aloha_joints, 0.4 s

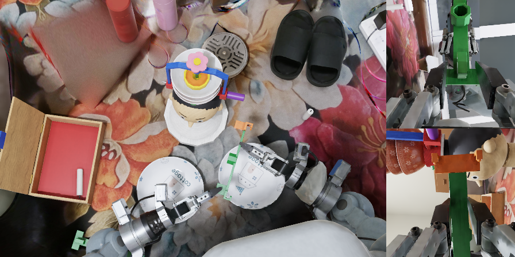R joints -93 59 11 86 88 -13 -48, 304 -105 231, 72 70 -1, 8 -9 -99, 19. L joints 65 -50 28 -74 -89 16 60, 217 -19 216, 24 -97 9, -8 7 99, 33. Camera 118 64 1436, 21 -5 -98, -24 -97 0
[1.143, -0.877, 0.490, -1.289, -1.550, 0.285, 1.050, 0.32, -1.626, 1.033, 0.198, 1.493, 1.527, -0.224, -0.837, 0.19]

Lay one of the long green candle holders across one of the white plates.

[1.134, -0.882, 0.494, -1.289, -1.548, 0.293, 1.048, 0.00, -1.626, 1.033, 0.198, 1.495, 1.529, -0.226, -0.836, 0.00]
